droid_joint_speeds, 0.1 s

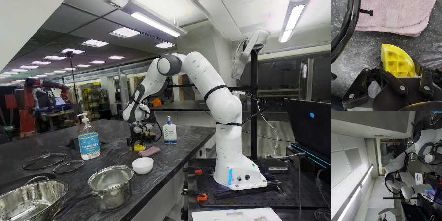R joints -21 33 -10 -110 9 144 1, 539 -326 19, 1 0 -100, 64 77 1, 72. Camera 184 736 443, 12 -98 -15, -99 -11 -8

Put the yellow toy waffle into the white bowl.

[-0.29, -0.59, 0.31, -0.35, 0.22, -0.18, -1.02, 0.64]
